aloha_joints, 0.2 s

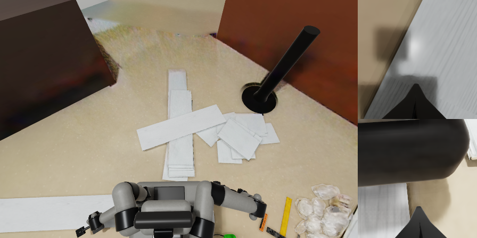R joints 4 80 -52 -82 5 -50 -26, 150 -281 60, 9 77 -64, 99 -11 1, 0. L joints 0 -15 117 -103 11 67 1, -46 491 55, -5 38 -92, 88 46 14, 0. Camera 34 -36 1331, 49 -3 -87, -2 -100 2
[-0.004, -0.269, 2.050, -1.796, 0.198, 1.166, 0.012, 0.00, 0.070, 1.396, -0.905, -1.434, 0.090, -0.866, -0.446, 0.00]

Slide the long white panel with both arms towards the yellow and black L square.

[0.016, -0.239, 1.976, -1.773, 0.181, 1.093, 0.006, 0.00, 0.092, 1.426, -0.936, -1.456, 0.073, -0.878, -0.393, 0.00]
